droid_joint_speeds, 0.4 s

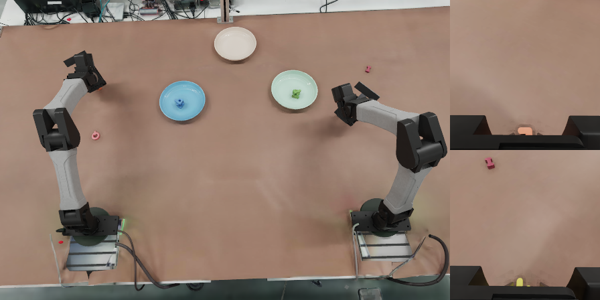R joints 17 117 73 -24 41 58, 425 -482 14, 46 -54 -71, -76 -65 1, 36. L joints 3 146 122 -25 -21 -23, 610 599 15, 59 39 -71, 56 -83 0, 31. Camera -106 6 1023, 36 2 -93, -1 -100 -3

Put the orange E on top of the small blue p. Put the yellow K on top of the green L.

[0.00, 0.00, -0.01, 0.00, 0.00, 0.00, 0.52, 0.00, 0.00, 0.01, 0.00, 0.00, 0.00, 0.56]
